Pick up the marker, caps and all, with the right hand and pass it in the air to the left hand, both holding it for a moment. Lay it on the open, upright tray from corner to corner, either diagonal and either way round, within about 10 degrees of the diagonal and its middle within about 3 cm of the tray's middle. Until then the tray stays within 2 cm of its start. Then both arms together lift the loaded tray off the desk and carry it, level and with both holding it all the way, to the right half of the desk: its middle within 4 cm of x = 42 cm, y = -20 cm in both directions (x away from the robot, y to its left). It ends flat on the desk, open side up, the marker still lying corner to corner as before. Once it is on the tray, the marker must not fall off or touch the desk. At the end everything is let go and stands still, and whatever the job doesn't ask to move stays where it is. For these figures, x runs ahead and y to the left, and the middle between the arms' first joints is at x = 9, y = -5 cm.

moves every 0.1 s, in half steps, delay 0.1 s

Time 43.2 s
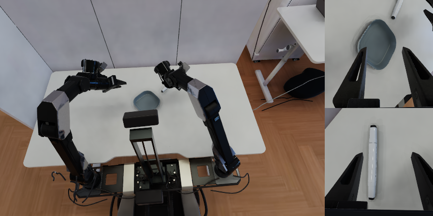C560 R519699413525572564576527440063 L448681390564564543573433492047

R475510506502502500500 L515502509494502496500
R477510506502502502500 L513502507
R479508506 L515502507496502498500
R480506504502502500500 L515502507
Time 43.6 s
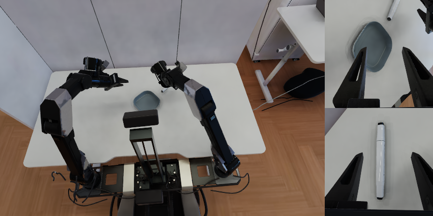C560 R515700415525572565574529440063 L451680393566563541571430492047

R482506504 L513502507496502498500
R484508503 L510504503
R492508501 L506504500
R496506500 L504504498
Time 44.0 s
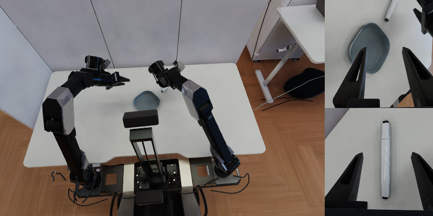C560 R513700416526571566574529439063 L452680394567563540571430492047

R496502500 L504504498
R496500500 L504504498
R496502498 L504504498
R496502498
